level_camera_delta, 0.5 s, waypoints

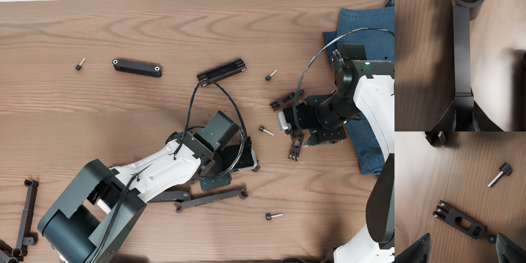R 222 814 286, -33 94 -7, -20 0 98, 52. L 38 886 217, 31 95 7, 21 0 -98, 11. Camera 907, -2 94 34, 100 2 0

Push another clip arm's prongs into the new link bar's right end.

R500500500500500500501 L500502499499501501533
